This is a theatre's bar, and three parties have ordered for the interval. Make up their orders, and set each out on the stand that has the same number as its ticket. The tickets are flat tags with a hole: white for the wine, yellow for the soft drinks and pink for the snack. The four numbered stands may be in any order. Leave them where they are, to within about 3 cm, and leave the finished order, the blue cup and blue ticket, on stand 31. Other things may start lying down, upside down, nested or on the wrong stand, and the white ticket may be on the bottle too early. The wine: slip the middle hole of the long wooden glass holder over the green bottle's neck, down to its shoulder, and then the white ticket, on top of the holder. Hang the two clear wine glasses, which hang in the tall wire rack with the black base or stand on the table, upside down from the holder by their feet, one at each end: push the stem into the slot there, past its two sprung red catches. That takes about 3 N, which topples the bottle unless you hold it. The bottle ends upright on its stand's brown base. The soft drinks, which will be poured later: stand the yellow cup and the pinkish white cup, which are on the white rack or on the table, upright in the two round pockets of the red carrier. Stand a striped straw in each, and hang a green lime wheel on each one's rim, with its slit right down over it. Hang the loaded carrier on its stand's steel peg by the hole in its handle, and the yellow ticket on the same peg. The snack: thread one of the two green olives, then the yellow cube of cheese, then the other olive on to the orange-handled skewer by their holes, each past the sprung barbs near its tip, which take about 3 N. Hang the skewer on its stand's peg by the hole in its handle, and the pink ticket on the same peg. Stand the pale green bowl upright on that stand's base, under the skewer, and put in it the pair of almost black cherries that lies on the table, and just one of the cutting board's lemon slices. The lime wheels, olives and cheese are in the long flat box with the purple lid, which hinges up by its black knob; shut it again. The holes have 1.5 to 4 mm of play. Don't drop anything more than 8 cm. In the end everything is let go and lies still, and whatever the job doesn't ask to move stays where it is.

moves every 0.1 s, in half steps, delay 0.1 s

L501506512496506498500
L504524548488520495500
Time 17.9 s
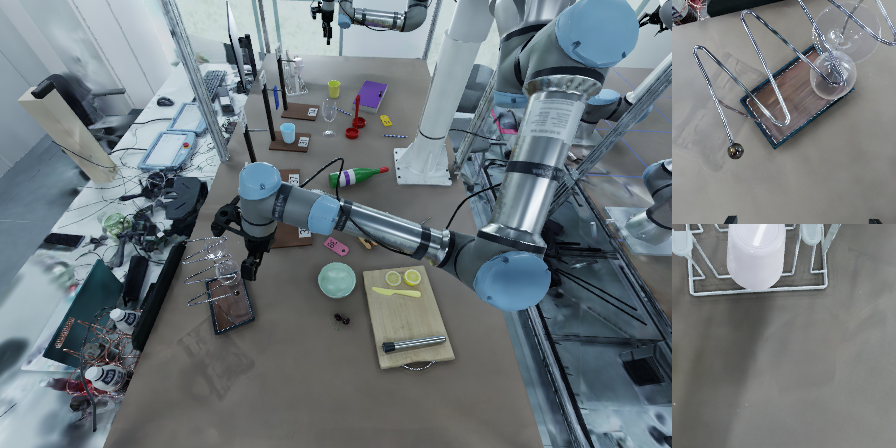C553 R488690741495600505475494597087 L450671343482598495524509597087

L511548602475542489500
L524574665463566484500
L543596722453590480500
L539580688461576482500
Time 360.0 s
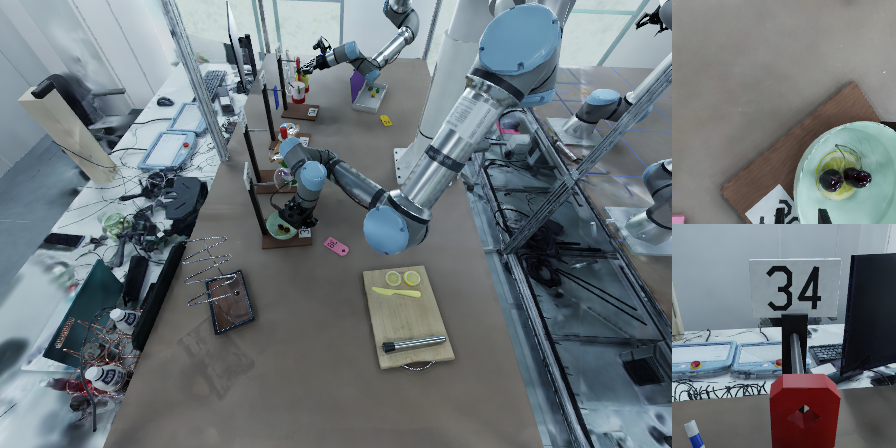C553 R451686642410542513515500599017 L467721414477596512418474551025

R490498498
R490498498
R490498498
R492500498
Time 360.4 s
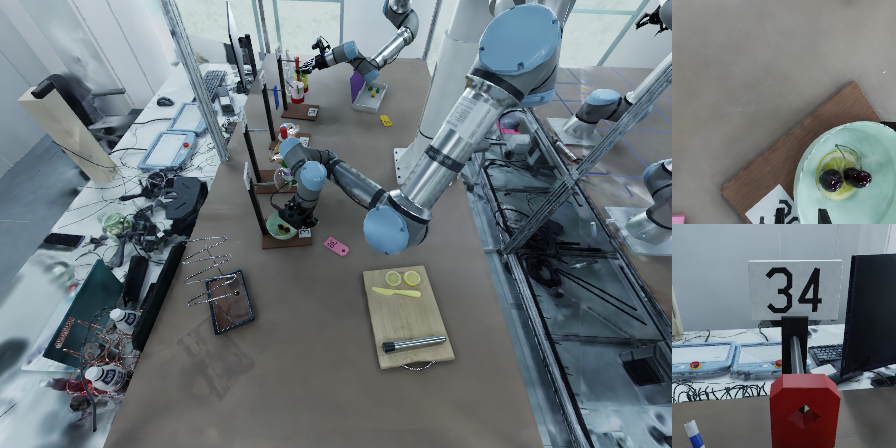C553 R450685642410542514515500599017 L467721414477596512418474551025

R492500498
R492500498
R492500498
R492498498
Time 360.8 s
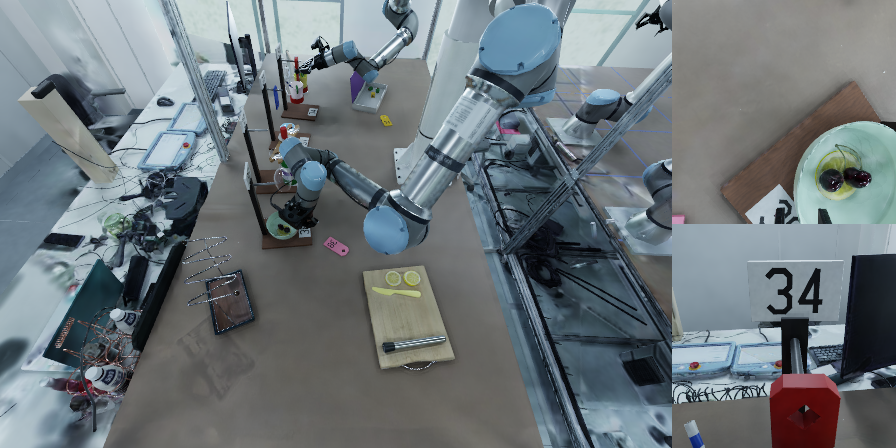C553 R449686642410542514515500599017 L467721414477596512418474551025

R492498498
R492498498
R492498498
R494500498
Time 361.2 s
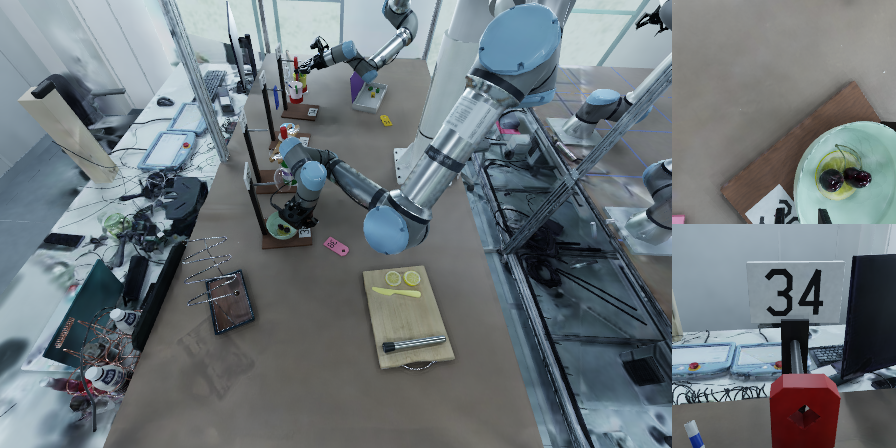C553 R448685642410542514515500599017 L467721414477596512418474551025

R496500498
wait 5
R492498498
R486500501
R480500503
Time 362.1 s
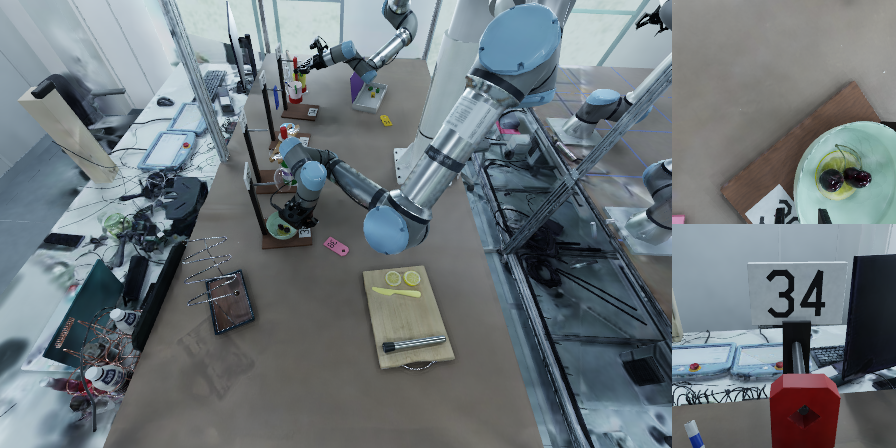C553 R447685642410542513515500599017 L467721414477596512418474551025

R478500503
R478500503
R480500503
R482500503
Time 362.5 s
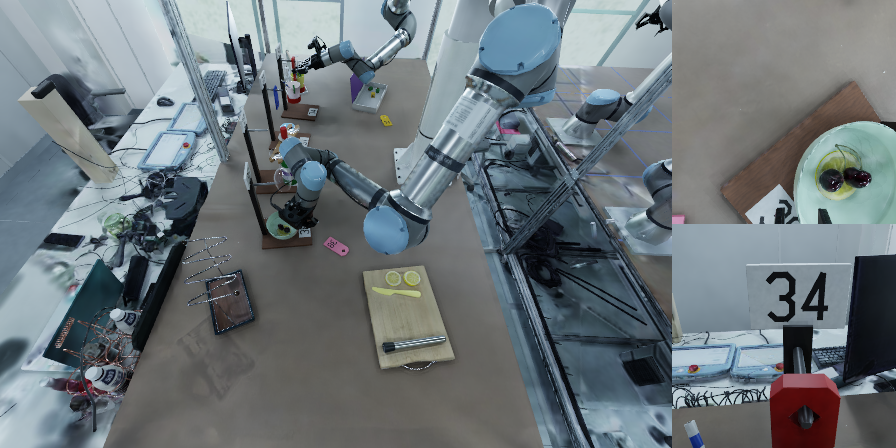C553 R444685642410542513515500599017 L467721414477596512418474551025

R482500505
R484500505
R486500503
R486502503
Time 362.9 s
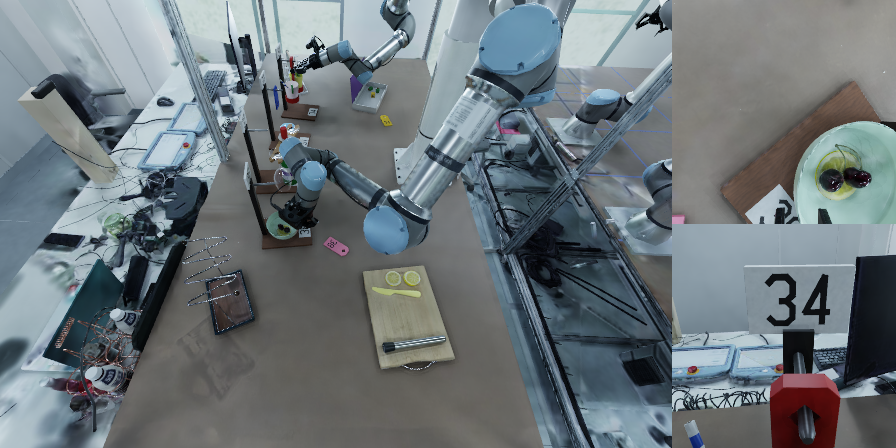C553 R442685642410542513515500599017 L467721414477596512418474551025

R488502503
R490502502
R490500502
R490500502
